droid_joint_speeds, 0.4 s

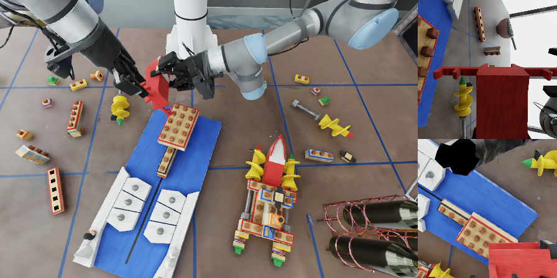R joints 47 -58 114 -89 130 143, 451 -131 297, 1 37 -93, -97 -23 -10, 48. L joints -27 -132 -78 -174 -115 -98, 369 -103 233, -1 -92 -39, -1 -39 92, 56. Camera 795 8 705, -42 7 -91, 6 100 5

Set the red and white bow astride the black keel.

[0.26, -0.10, 0.15, -0.60, 0.27, -1.28, 0.43, -0.08, -0.05, 0.00, 0.20, -0.05, 0.44, 0.81]
